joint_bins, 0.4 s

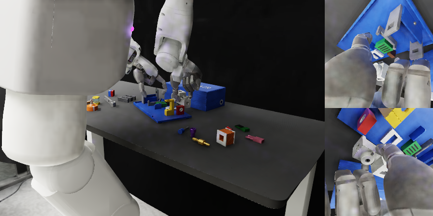R joints 114 4 -73 94 -17 -35 -32, 432 -87 56, -7 3 -100, -92 38 7, 28, tips -42 -81 195, -40 -118 196, -19 -80 97, 0 -82 92, 20 -87 81. L joints 105 -24 -59 91 -79 -22 -12, 415 64 60, -7 -16 -98, 91 -41 0, 70, tips -52 62 200, -52 143 200, -17 78 100, 1 80 93, 21 82 84. Camera -416 -699 347, 73 62 -30, 65 -76 0

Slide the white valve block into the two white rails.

128 128 128 128 128 128 128 0 128 128 128 128 128 128 128 128 128 128 128 128 128 128 128 121 131 128 121 127 125 128 194 128 128 128 128 128 128 128 128 128 128 128 128 128 128 128
